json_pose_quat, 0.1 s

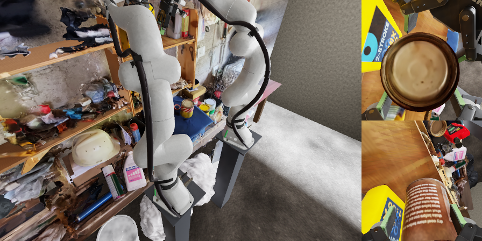R 482 -86 647, 14 36 -92, -91 40 2, 86. L 484 -8 667, 10 -35 -93, -97 -24 -1, 86. Camera -425 614 976, 54 -52 -66, -69 -72 0
{"right": {"position": [0.482, -0.086, 0.647], "rotation": [0.159, -0.534, 0.822, 0.117], "gripper": 0.086}, "left": {"position": [0.484, -0.008, 0.667], "rotation": [0.109, 0.775, -0.605, 0.148], "gripper": 0.086}}

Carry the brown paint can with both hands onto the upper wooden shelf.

{"right": {"position": [0.480, -0.089, 0.648], "rotation": [0.159, -0.535, 0.821, 0.117]}, "left": {"position": [0.482, -0.003, 0.670], "rotation": [0.108, 0.775, -0.604, 0.150]}}
